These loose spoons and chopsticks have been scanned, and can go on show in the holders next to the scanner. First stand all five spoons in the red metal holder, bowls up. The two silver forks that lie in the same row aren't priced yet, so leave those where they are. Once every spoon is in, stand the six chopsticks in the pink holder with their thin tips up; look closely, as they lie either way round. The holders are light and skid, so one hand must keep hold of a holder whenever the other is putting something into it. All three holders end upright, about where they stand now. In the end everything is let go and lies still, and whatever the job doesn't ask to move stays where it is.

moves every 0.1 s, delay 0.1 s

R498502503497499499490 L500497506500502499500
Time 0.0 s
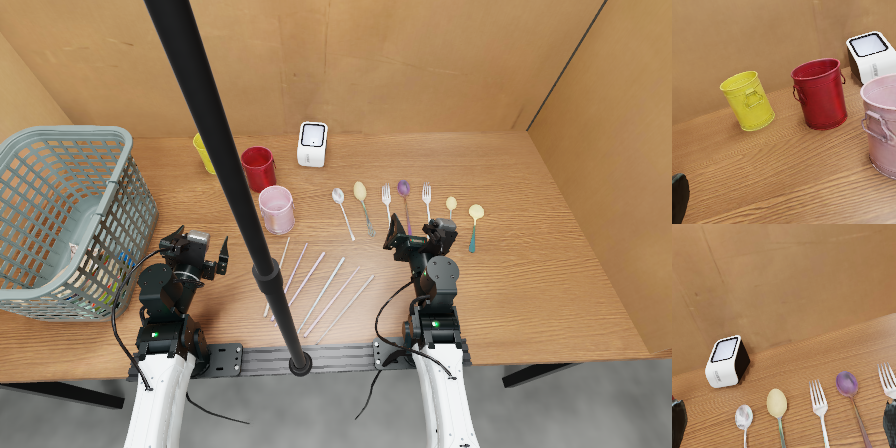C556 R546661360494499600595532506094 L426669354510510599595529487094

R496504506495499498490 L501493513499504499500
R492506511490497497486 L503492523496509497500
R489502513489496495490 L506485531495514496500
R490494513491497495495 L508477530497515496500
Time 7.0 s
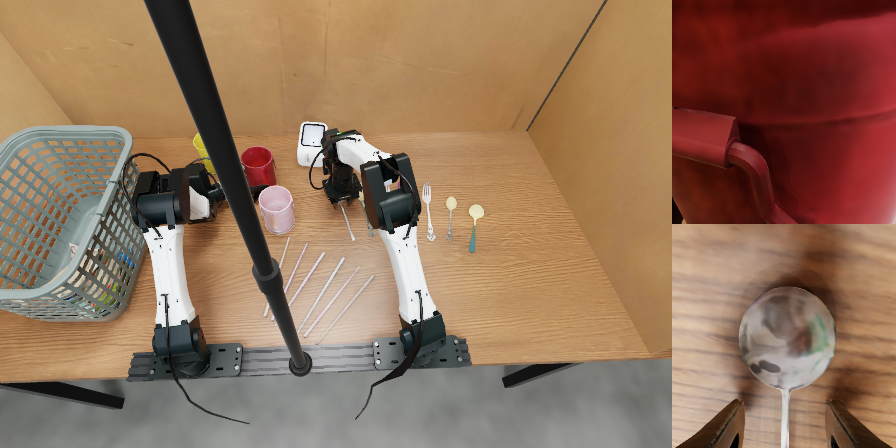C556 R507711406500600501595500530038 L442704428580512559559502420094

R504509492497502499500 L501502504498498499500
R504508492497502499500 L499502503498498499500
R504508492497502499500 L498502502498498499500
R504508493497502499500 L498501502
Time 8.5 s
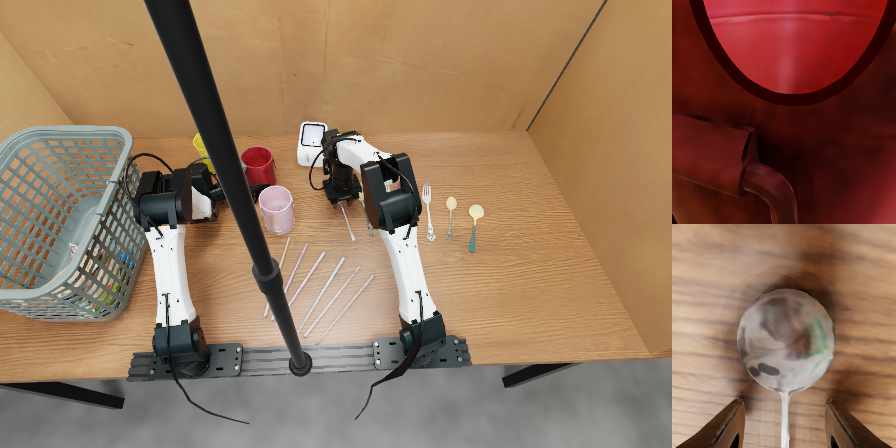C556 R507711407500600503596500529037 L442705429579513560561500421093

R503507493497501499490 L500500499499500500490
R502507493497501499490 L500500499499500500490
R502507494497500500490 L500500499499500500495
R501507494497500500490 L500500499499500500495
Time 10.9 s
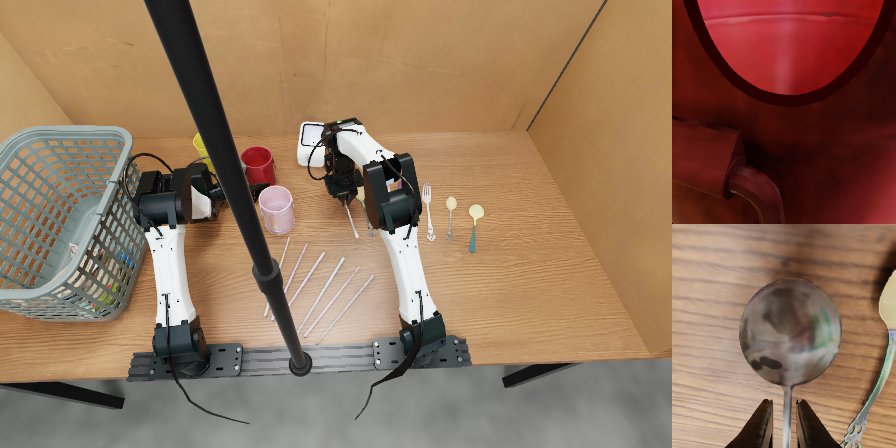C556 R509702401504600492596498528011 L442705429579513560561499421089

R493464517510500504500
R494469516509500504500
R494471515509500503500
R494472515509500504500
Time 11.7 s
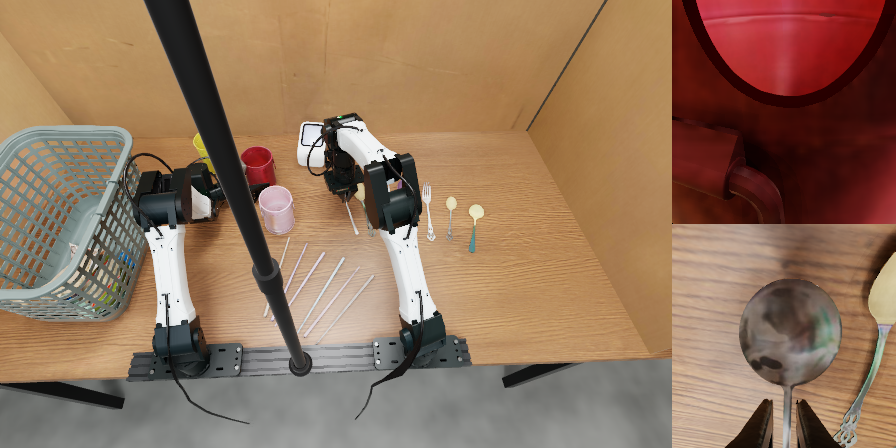C556 R508698403503600494596498528011 L442705429579513560561499421089

R496479510507500502500
R498485505504500502500
R499488502
R499492501
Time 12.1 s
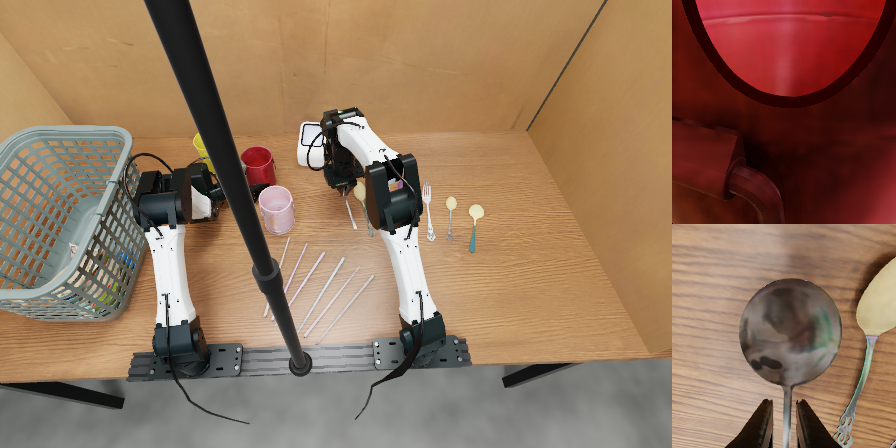C556 R508694405501600499596499528011 L442705429579513560561499421089

R500497500
hold
hold
hold
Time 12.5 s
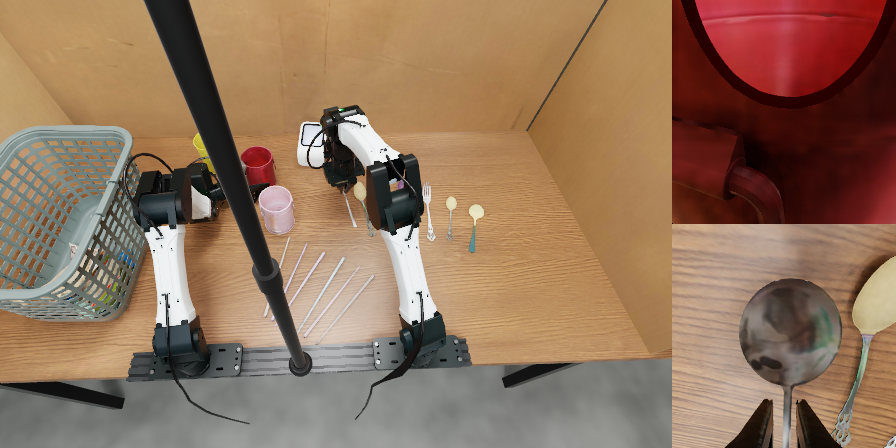C556 R507693405501600500596499528011 L442705429579513560561499421089

R496497502502499501500
R491494504504498502500
R479486509509495506500
R468478514513493509500
R460473514515490511500
R457473514516489512500
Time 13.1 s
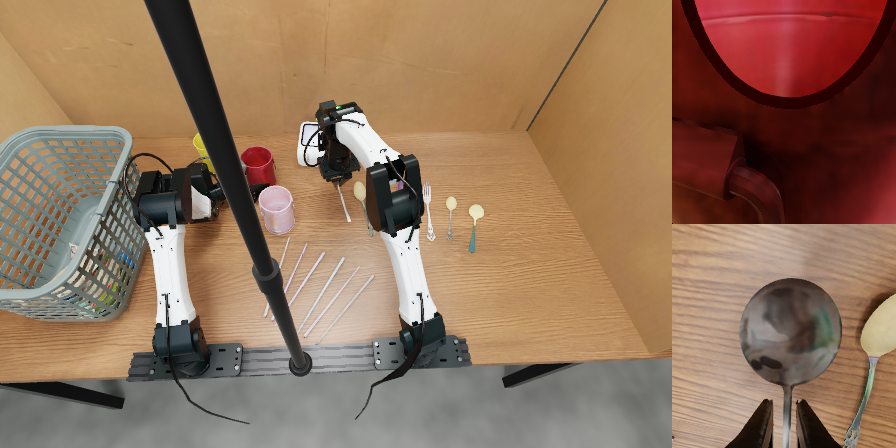C556 R500686410493599513595502532011 L442705429579513560561499421089

R456473516517488512500
R457475514516488511500
R458478512514488511500
R458480511514487510500
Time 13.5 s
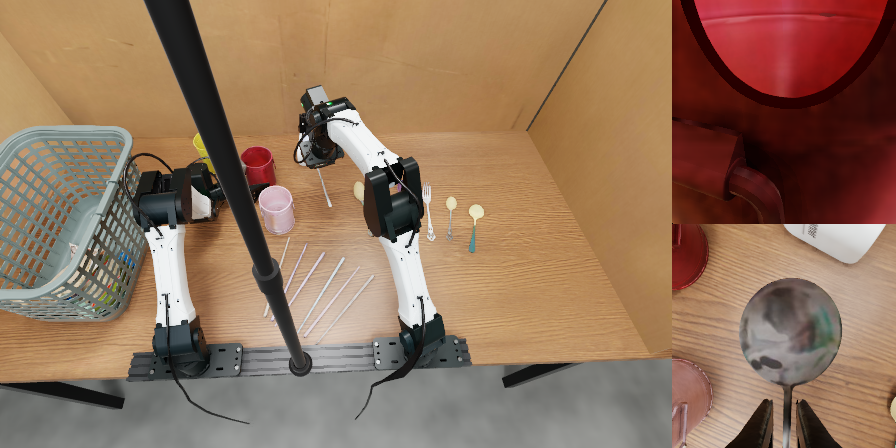C556 R487676416478592532591507541011 L442705429579513560561499421089

R457479512515487510500
R457476513516487511500
R457475512516487511500
R457475512516487511500
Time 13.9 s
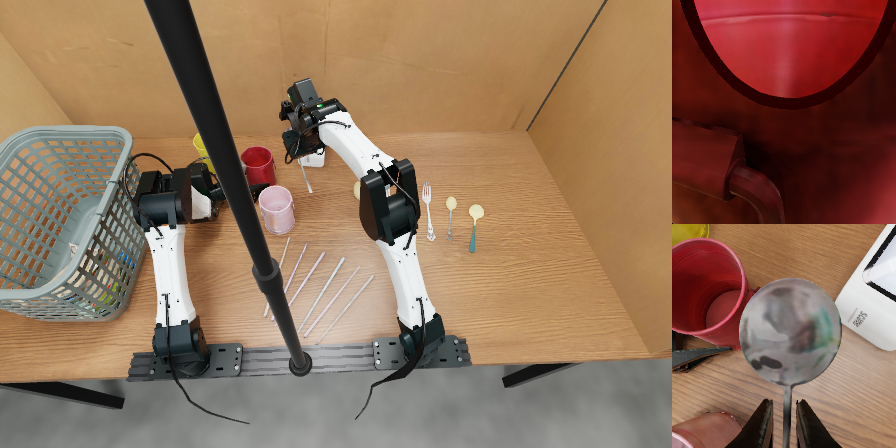C556 R473668422462580546584510553011 L442705429579513560561499421089

R458477512516488510500
R459479511515488509500
R468488508511490506500
R467495511511490506500
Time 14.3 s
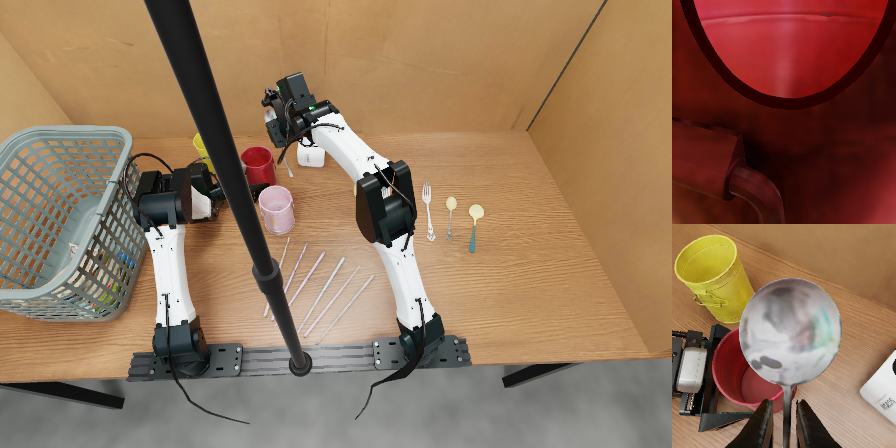C556 R459655427445562556576510564011 L442705429579513560561499421089

R463503515512490507500
R469512511508491504500
R466521510507491503500
R461519514510490505500
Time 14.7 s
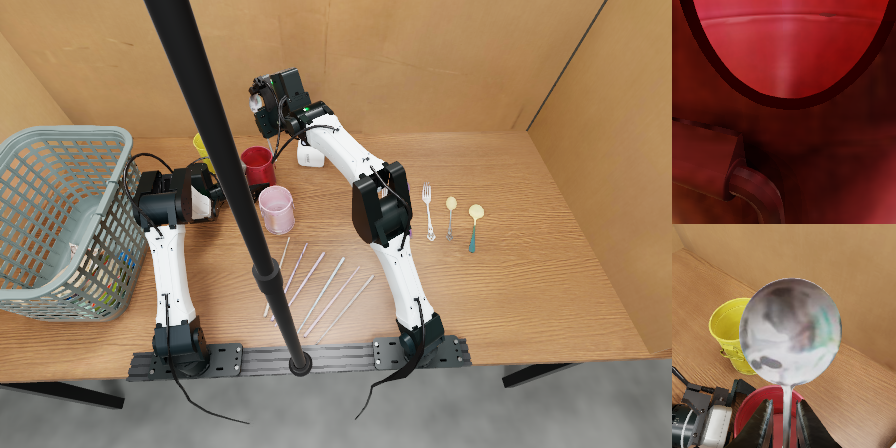C556 R452649431437549560572507569011 L442705429579513560561499421089

R467519512508491504500
R469526509507491503500
R468526511509491504500
R476540507508492503500
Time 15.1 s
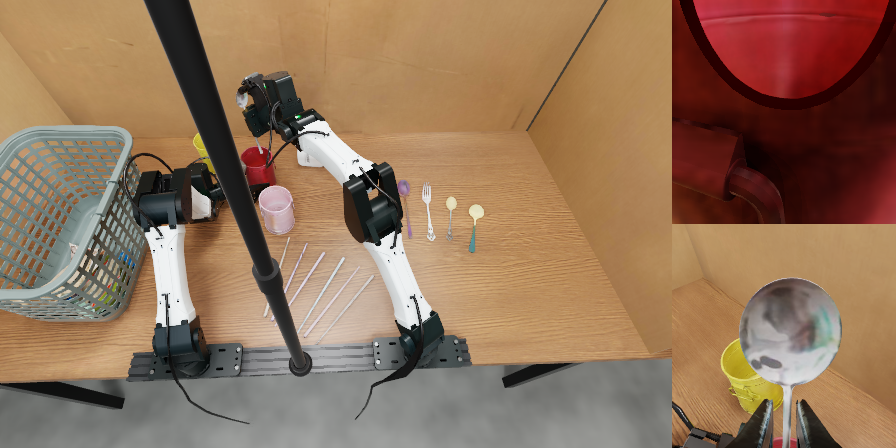C556 R443647435429534561566504575011 L442705429579513560561499421089

R484557500504493500500
R495576494498495497500
R501581491494497495500
R504569490495498495500
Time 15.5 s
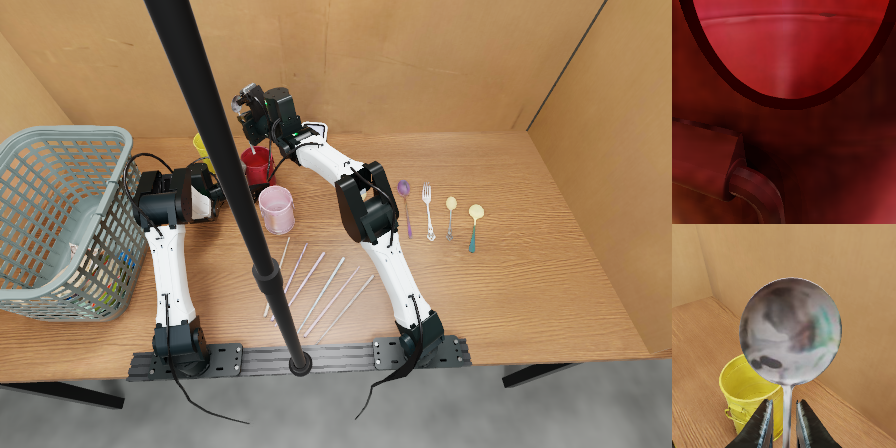C556 R439656436424524560562501578011 L442705429579513560561499421089

R505555491496498496500
R505545492497498497500
R505539493498498497500
R506536494498499497500
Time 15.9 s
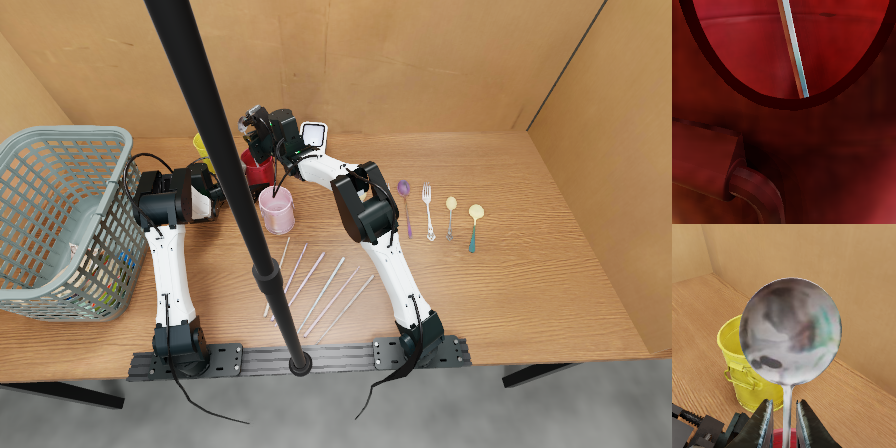C556 R440668433424527559562502579011 L442705429579513560561499421089

R506534495498499497500
R506531496498499497500
R505529496498499497500
R505530496498499497500
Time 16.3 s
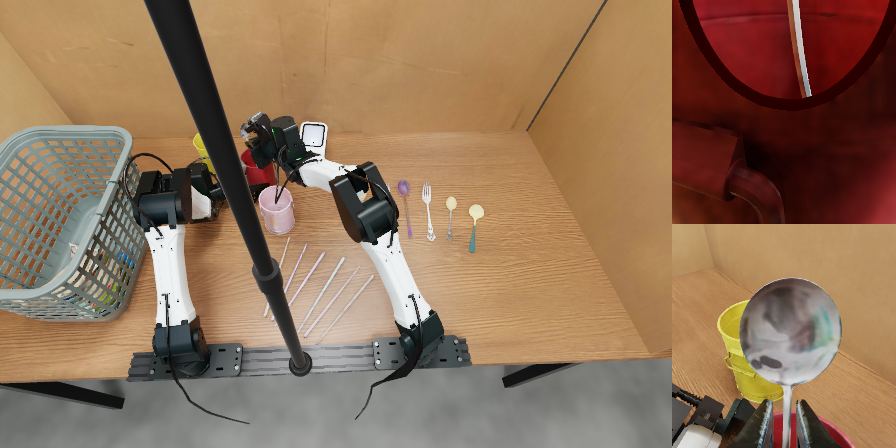C556 R440672432424527559561502579011 L442705429579513560561499421089

R505531496498499497500
R506532496498499497500
R505531496498499497500
R504530496497499496500
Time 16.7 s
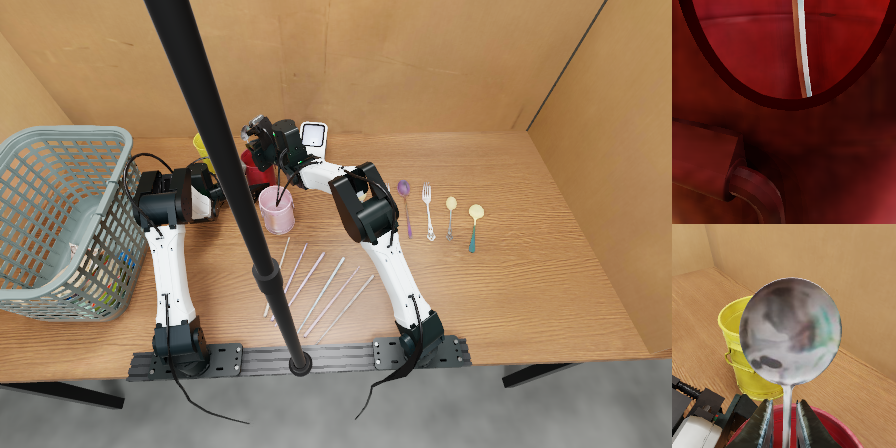C556 R441674432423526559561501579011 L442705429579513560561499421089

R504527497497499496500
R504527497497499496500
R504527497497499497500
R504527497497499497500
R503523498498499497500
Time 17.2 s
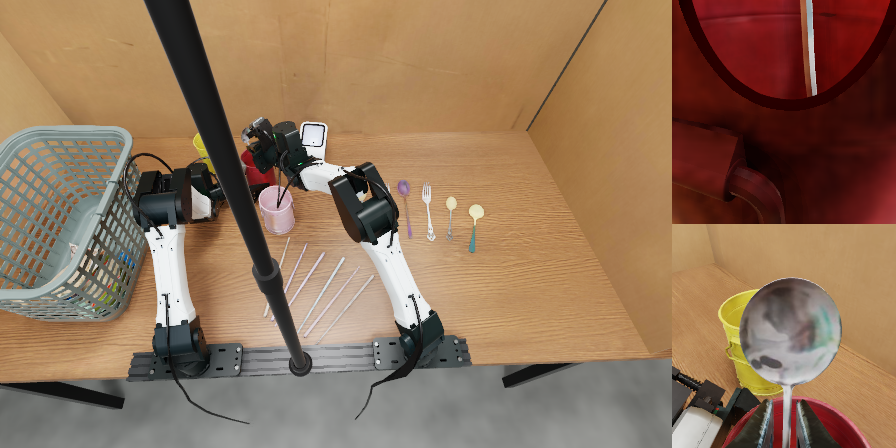C556 R441676431423527558561501580011 L442705429579513560561499421089

R503518500
R502515501
R502514501
R503510501
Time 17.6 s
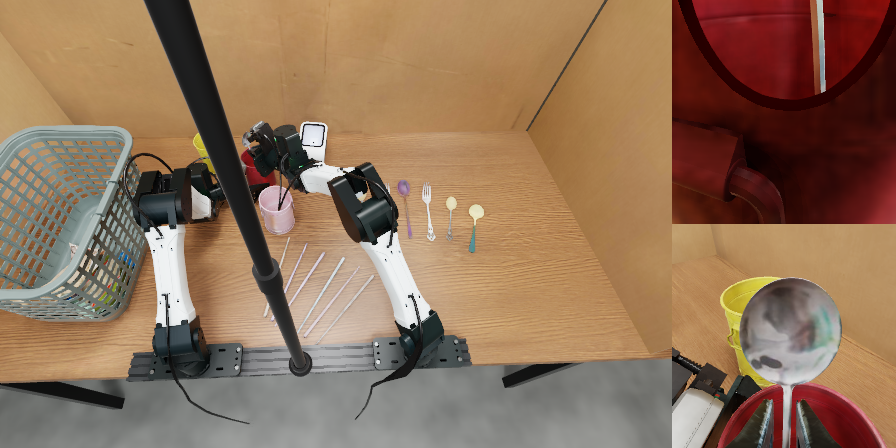C556 R441679430423528557560501580011 L442705429579513560561499421089

R502504501
R501499501
R500498501
hold
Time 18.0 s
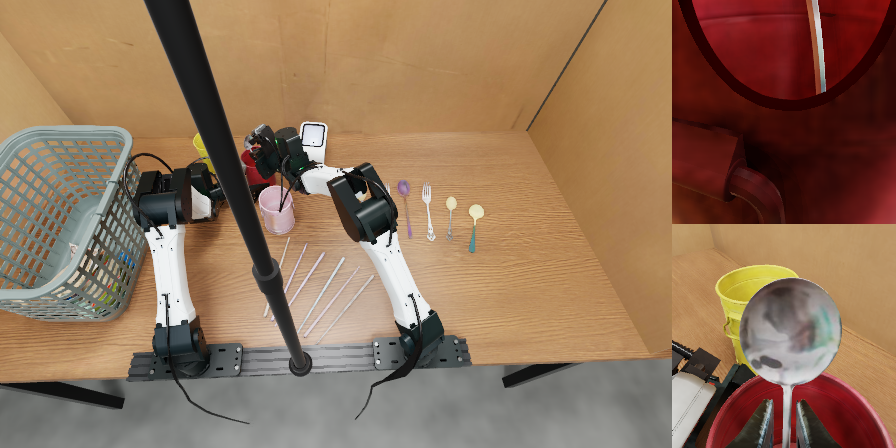C556 R442681430423529557560501580011 L442705429579513560561499421089

hold
R500499500500500500514
R500499500500500500510
hold
hold
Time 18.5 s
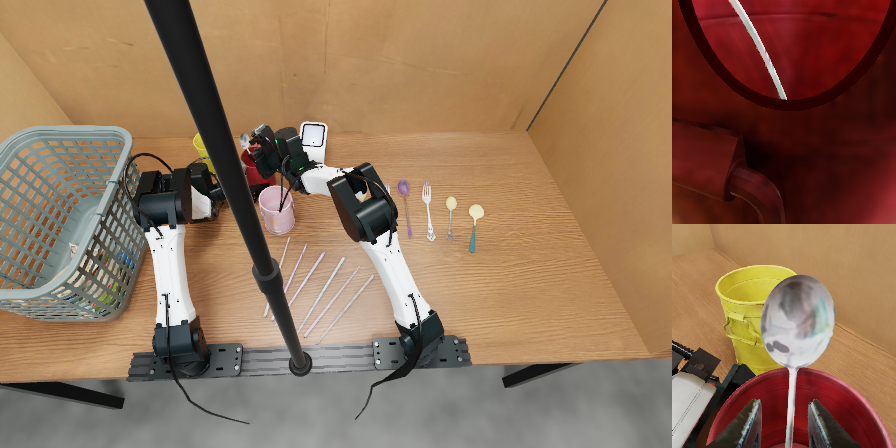C556 R442681430423529557560501580021 L442705429579513560561499421089

hold
hold
hold
R502492499
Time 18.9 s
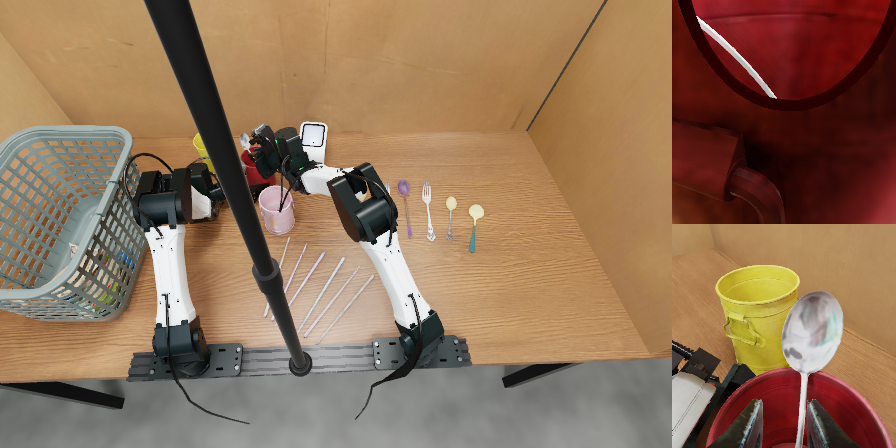C556 R442681430423530557560501580021 L442705429579513560561499421089

R504485497499500499500
R515474489497501497500
R526461483496502496500
R536460481494504495506
R540461484494506494506
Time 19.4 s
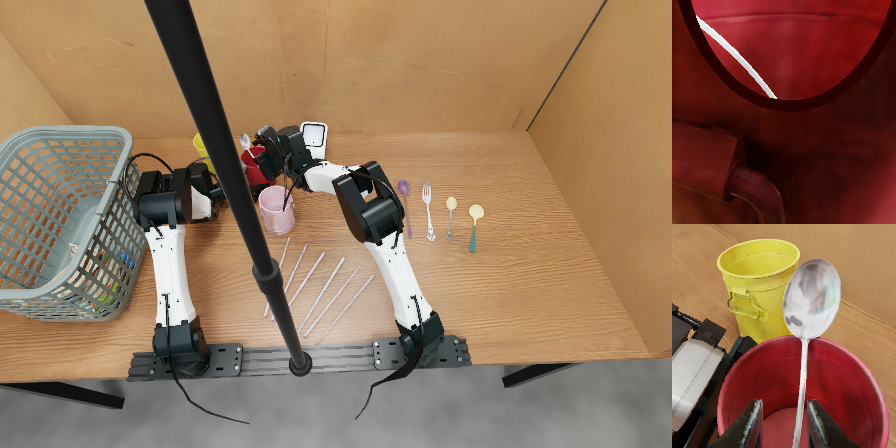C556 R447681426426540555561504579022 L442705429579513560561500421089

R530468489497505496500
R530480491495507495500
R535493490491510493500
R531493493493509494500
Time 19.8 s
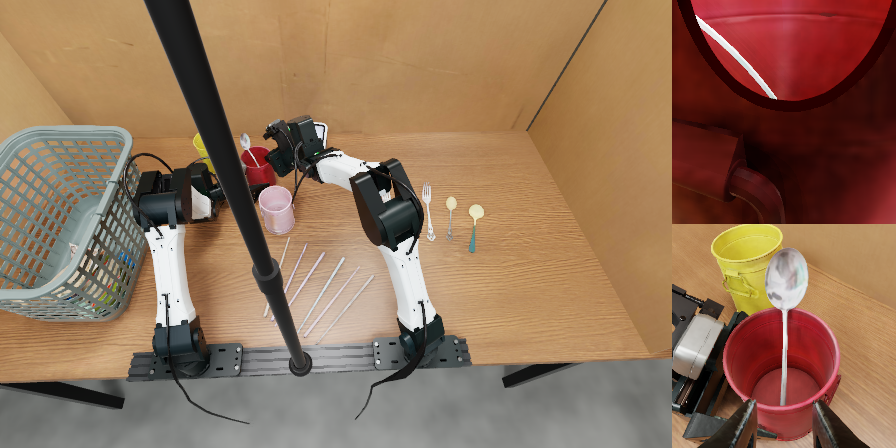C556 R457677422432552552565508576026 L442705429579513560561500421089

R535489495493511494508
R538489493491512493508
R532486495494511495500
R534485496494512495500
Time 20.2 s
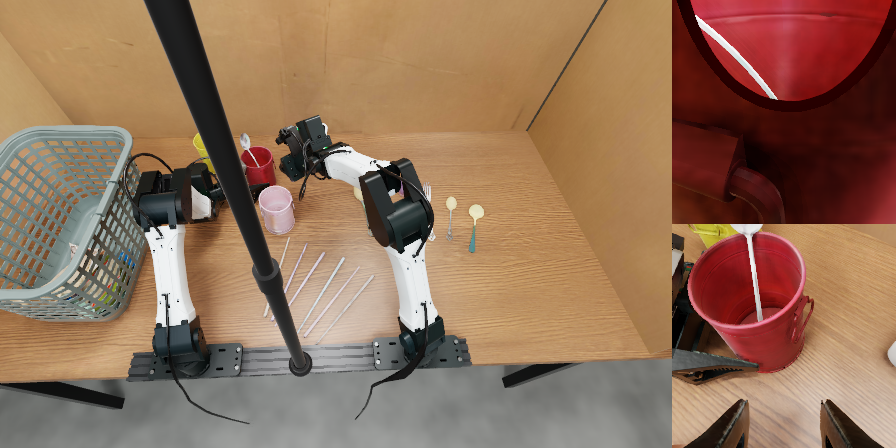C556 R468681419443566549571511569034 L442705429579513560561500421089

R538490493491512493500
R531488495493511494500
R532484499495511494500
R535481499494512493500
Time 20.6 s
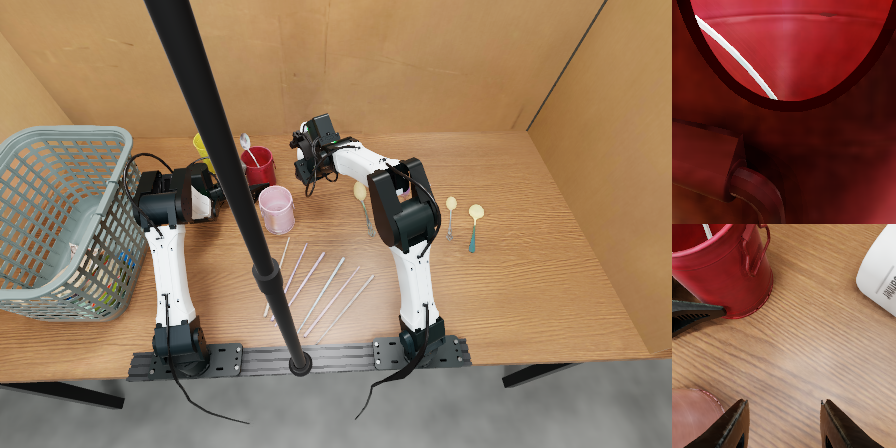C556 R481687414456580541579513560034 L442705429579513560561500421089

R528476503498511495500
R530474506499512495500
R534478501495512494500
R528478503497510495500
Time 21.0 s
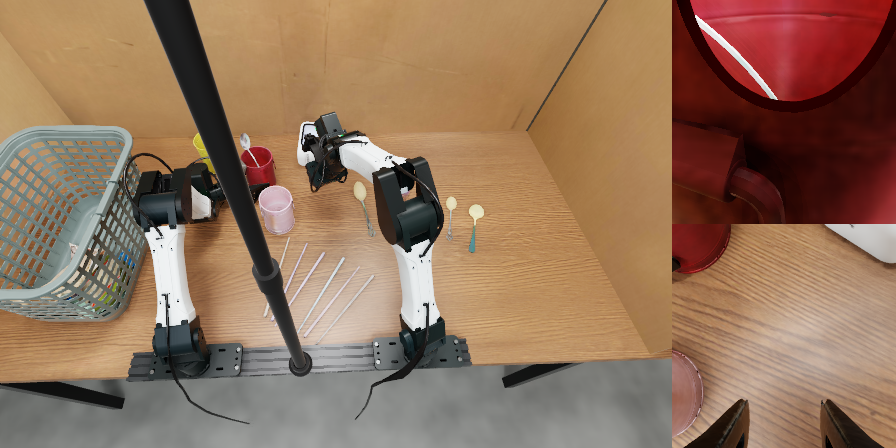C556 R490689411466588534585513551034 L442705429579513560561500421089

R531480505498511494500
R534486501494512492500
R528489502496510493500
R531493505495511492500
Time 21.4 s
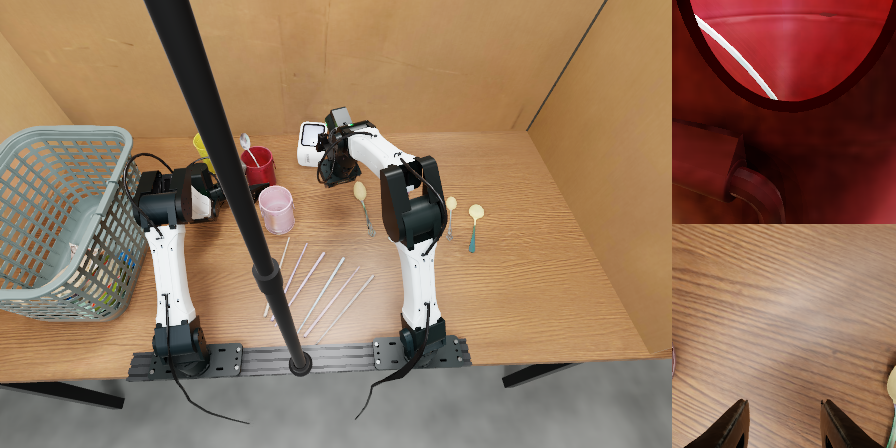C556 R500687409476594526590511542034 L442705429579513560561500421089

R532500500492510491500
R530502501493510492500
R527501503495509492500
R523499503496508493500
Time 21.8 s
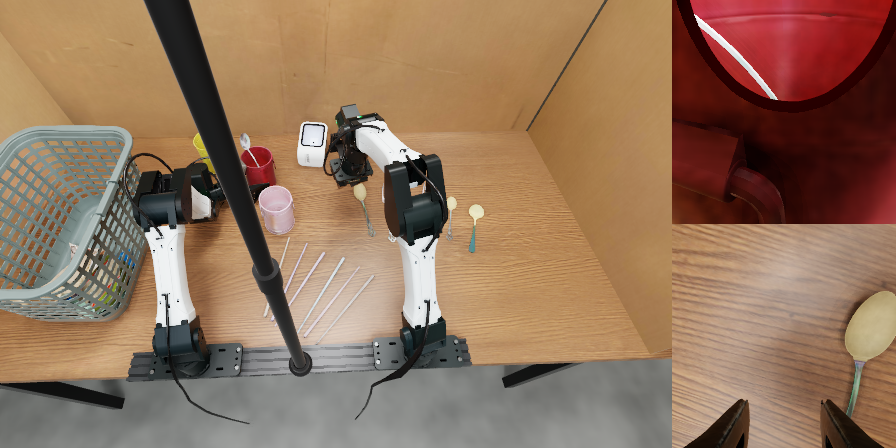C556 R510689407486598517594508533034 L442705429579513560561500421089

R520498503497507494500
R518497504498506494500
R516497504498506495500
R512496505499505495500
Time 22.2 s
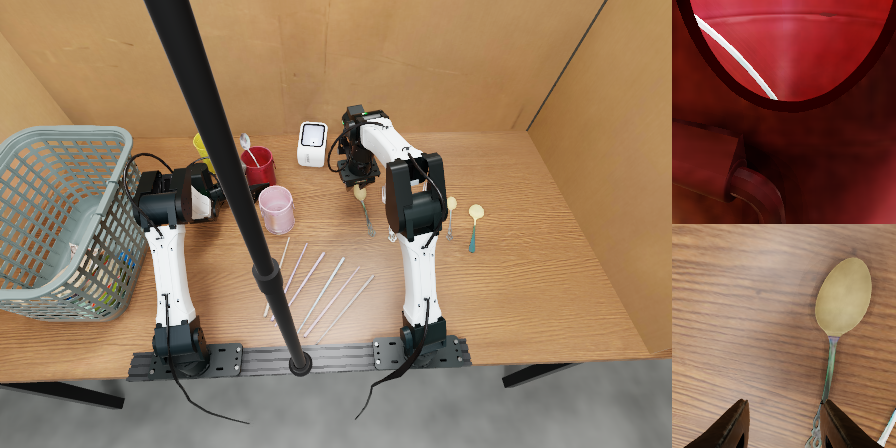C556 R515690406491599510596505528034 L442705429579513560561499421089

R511497504500504496500
R511497504500504496500
R512497503499504495500
R512497504499504495500
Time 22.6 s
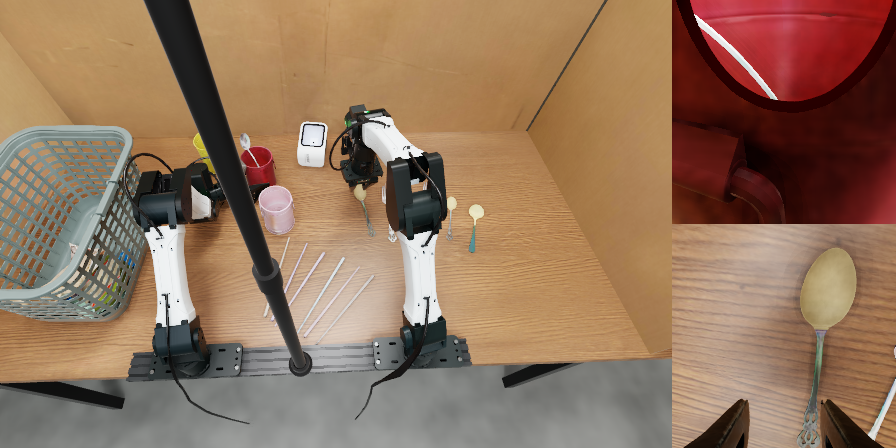C556 R518690406494599508597504525034 L442705429579513560561499421089

R509496505501504496500
R507495505502503497500
R505494505502503497500
R505494504502502497500
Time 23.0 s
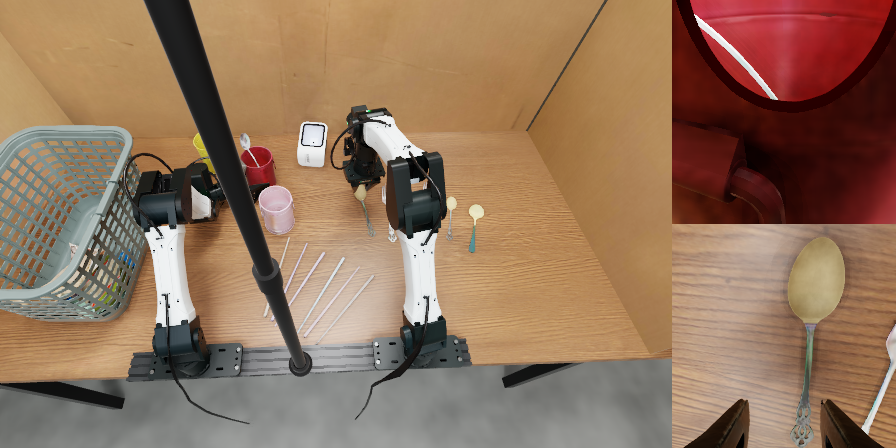C556 R520691406496600506597503524034 L442705429579513560561499421089

R504494505502502497500
R504494505502502498500
R503495504502502498500
R502498502
R502499501
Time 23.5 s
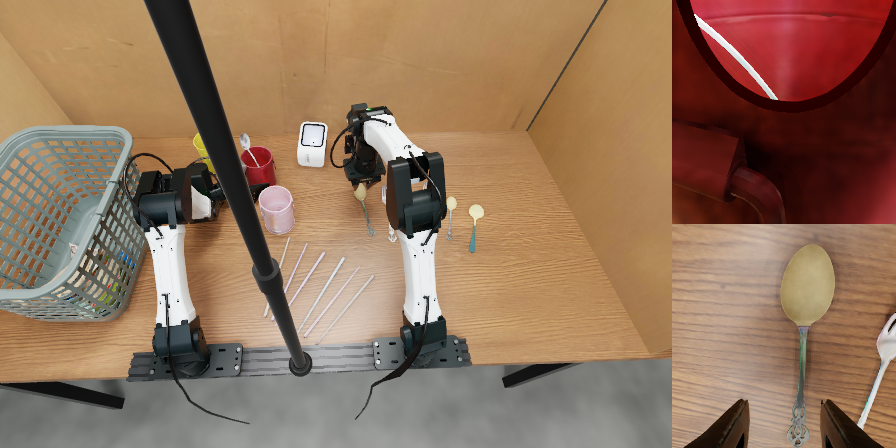C556 R520690407497600508597501522034 L442705429579513560561499421089

hold
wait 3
R501508500498500500500
R503516501497500500500
R506530501495501500500
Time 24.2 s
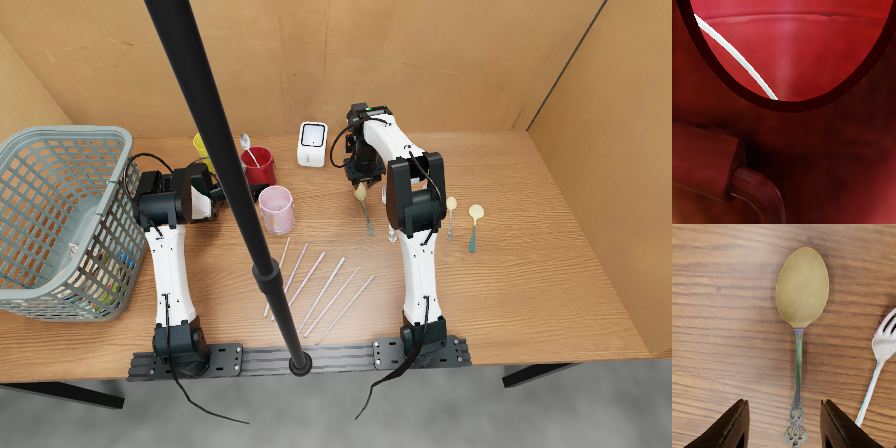C556 R521691407499600507598500521034 L442705429579513560561499421089

R507536499494501500500
R506536499494501500500
R504528495494500500500
R502526494495499500500
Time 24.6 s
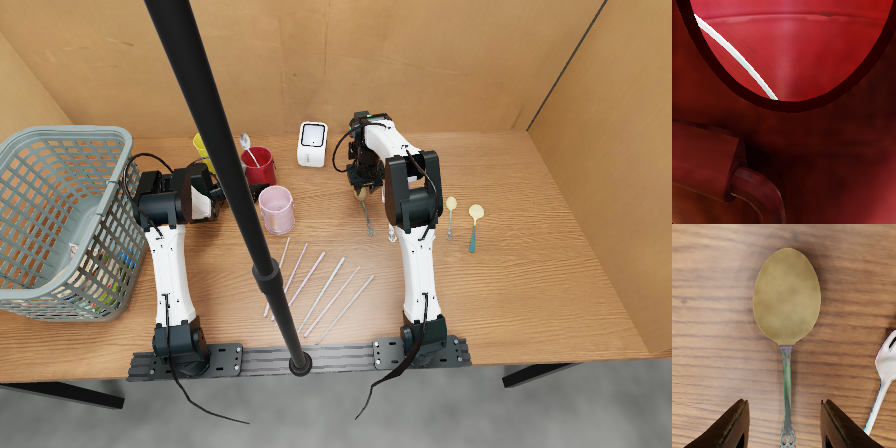C556 R523699409500600503598500519034 L442705429579513560561499421089

R501524495496499500500
R501524493496499500500
R501524491495499500500
R502522491496499500500
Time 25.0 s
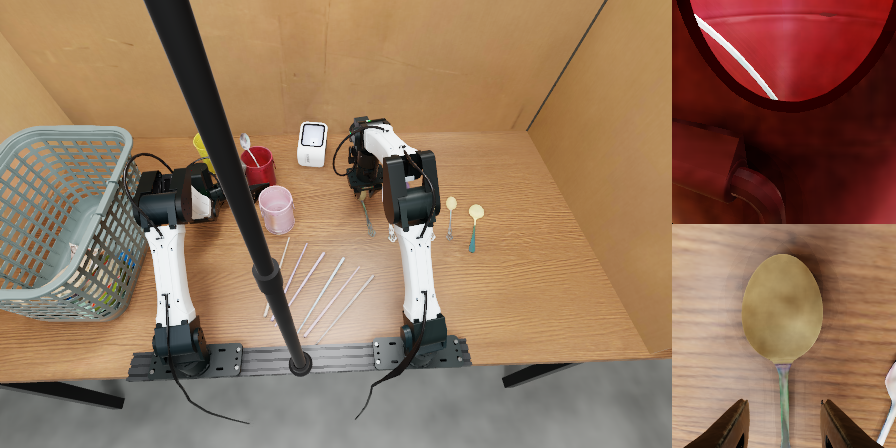C556 R523704410500600502598500519034 L442705429579513560561499421089

R502520491496499500500
R501519491496499500500
R501520491496499500500
R501520490496499500500
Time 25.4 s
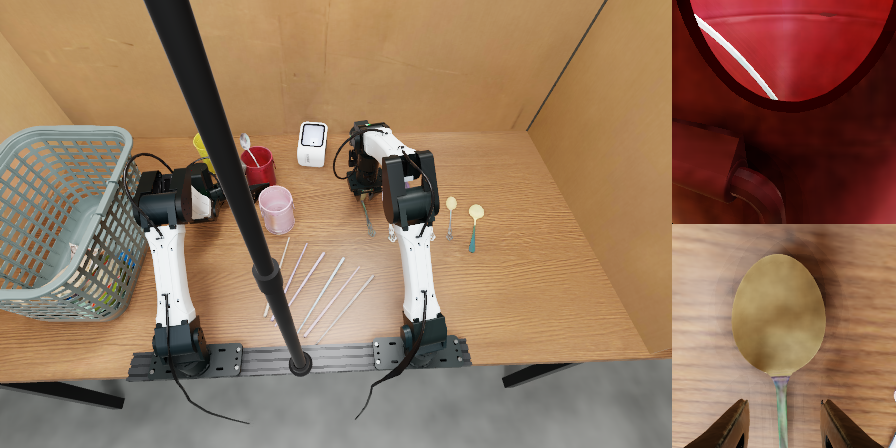C556 R524707410500600502598500519034 L442705429579513560561499421089

R501517490496499500500
R501513490497499500500
R501511491497499500500
R501510491497499500500
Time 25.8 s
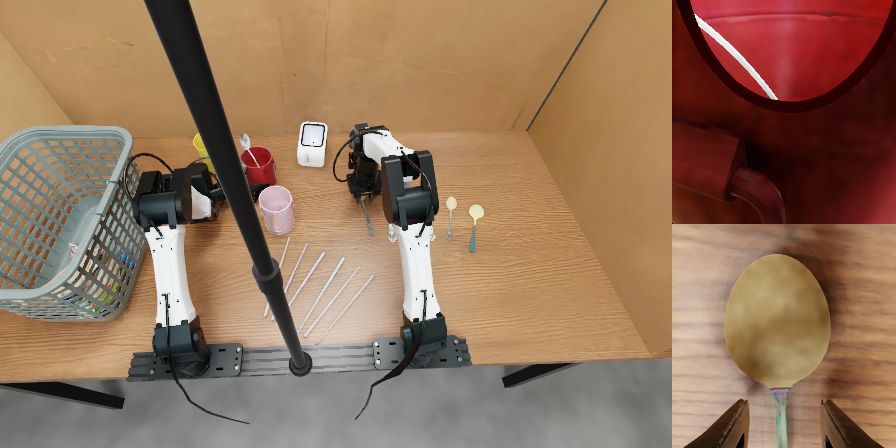C556 R524710409500600501598500519034 L442705429579513560561499421089

R500509492497499501500
R501509491497499500500
R500507493
R500504496
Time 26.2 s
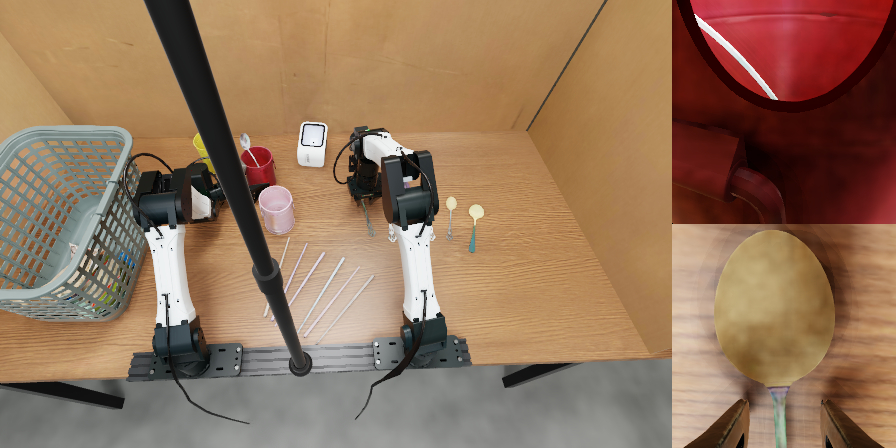C556 R524711408501600500598499519034 L442705429579513560561499421089

R499503497
R499503497
R499503497
R499503497
R499503497
R500503497
R500503497
R500503497
R499503497
R500503497
R500503497499499501466
R500503497499499501466
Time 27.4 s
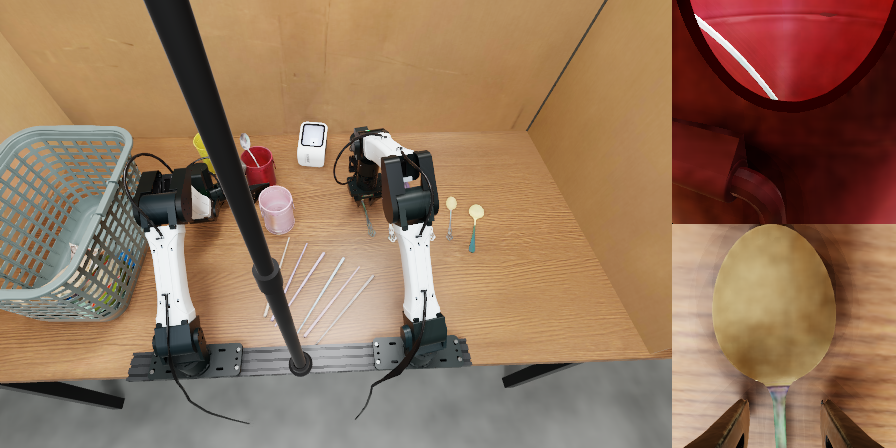C556 R524711408501600500598499519010 L442705429579513560561499421089

R499503497498499500490
R500503496498499500492
R500503497498500500492
R500503497498500500492
R500497497
R499492498
R499478499
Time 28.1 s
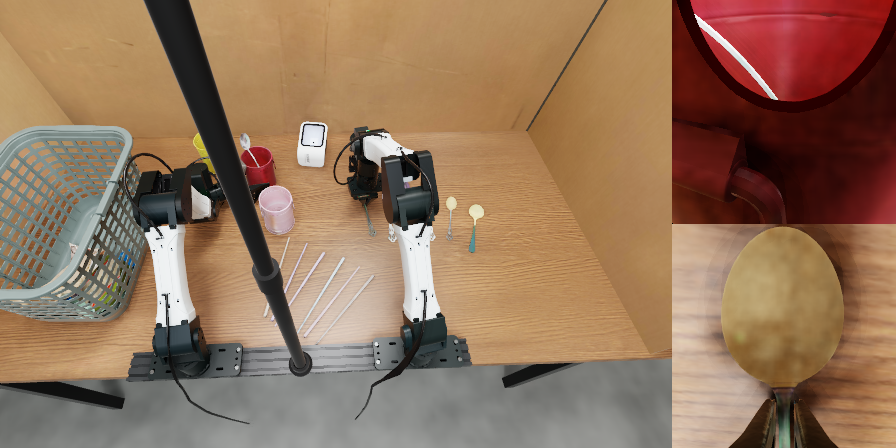C556 R524711408501600500598499519009 L442705429579513560561499421089

R499465502
R497447510505500502492
R496433517508500502492
R496444517509500502492
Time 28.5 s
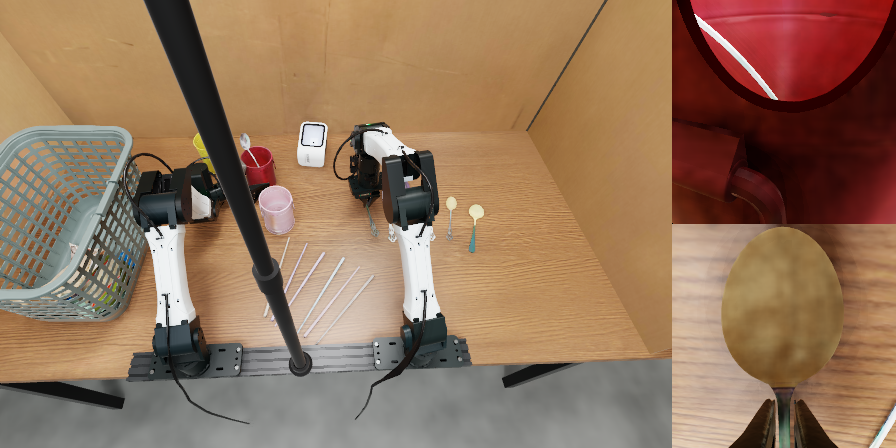C556 R525705404503600491598499519009 L442705429579513560561499421089

R496459518511500503492
R497473512508500502492
R497474510507500502492
R497474511507500502492
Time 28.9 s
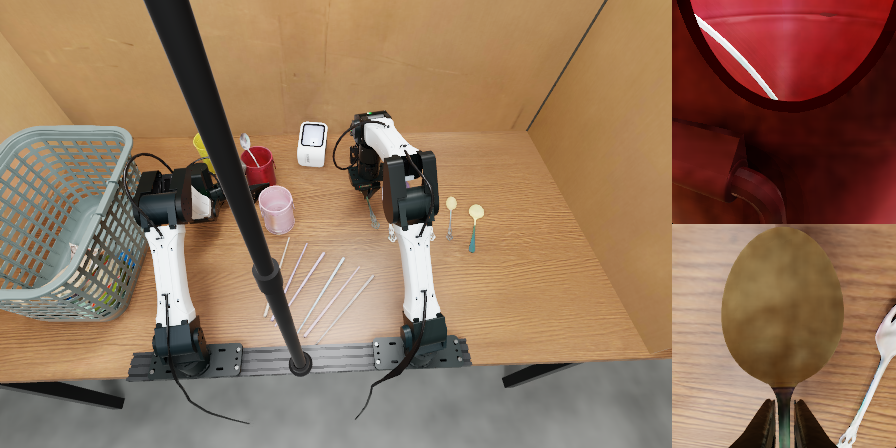C556 R525699405503600493598499519009 L442705429579513560561499421089

R497475512508500502492
R498479509507500502492
R498484505505500502492
R499488504503500501492
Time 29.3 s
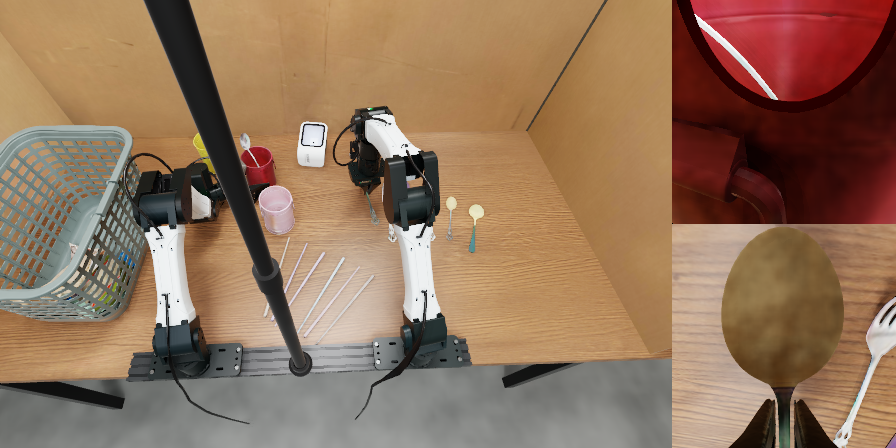C556 R524694407501600497598499519009 L442705429579513560561499421089

R499494502
hold
hold
hold
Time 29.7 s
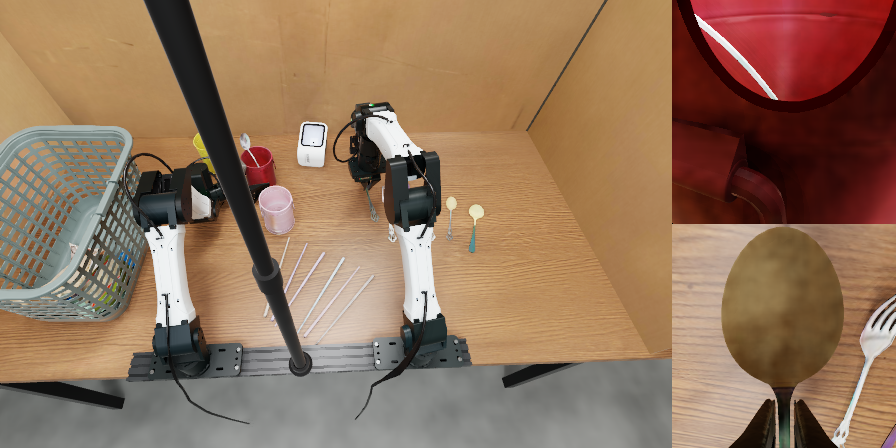C556 R524692408501600499598500519009 L442705429579513560561499421089

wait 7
R495498501502499501492
R489495503504497503492
R477488506508495505492
R467484509511493507492
R466487506509492506492
R462487505509491507492
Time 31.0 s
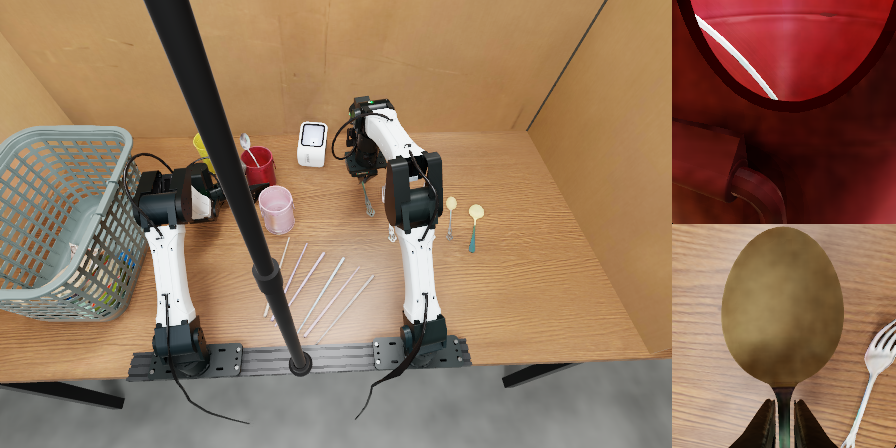C556 R519687412495599510598503522009 L442705429579513560561499421089

R461488506510491507492
R463488506509492507492
R460486505510491507492
R458485507511491508492
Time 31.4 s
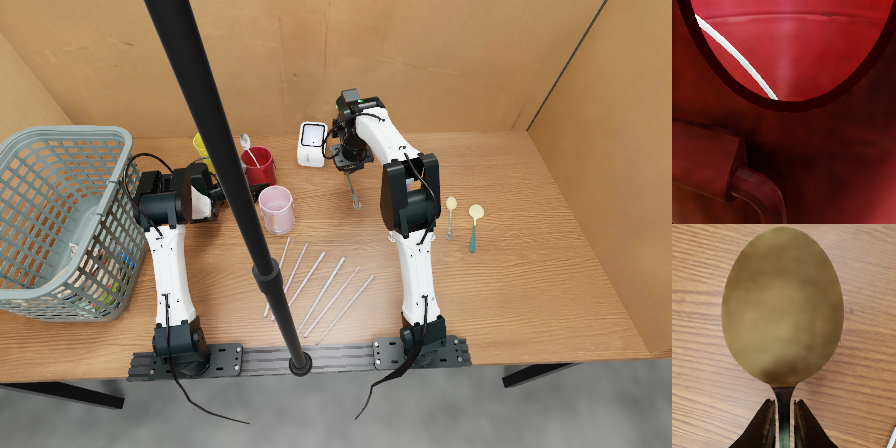C556 R507681416485596523595507531009 L442705429579513560561499421089

R461486506510491507492
R460486505510491507492
R459486506511490507492
R461486505510491507492
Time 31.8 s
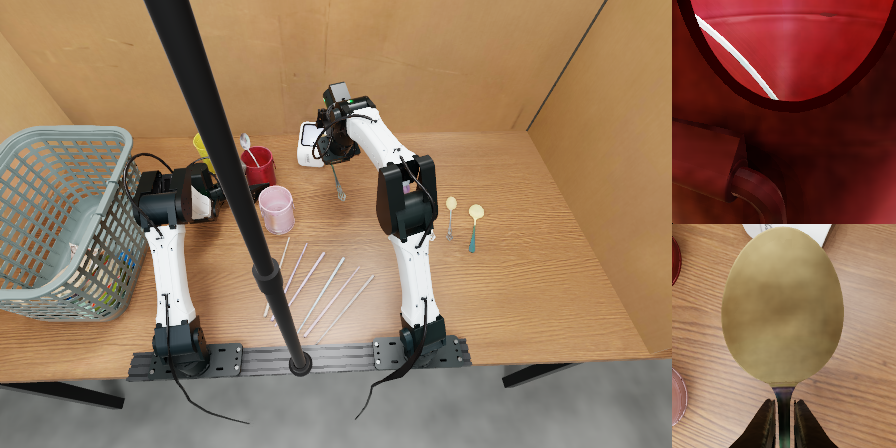C556 R496675420474590536591510540009 L442705429579513560561499421089

R460486504510490507492
R458485506511490508492
R460486506511491507492
R459485504511491507492
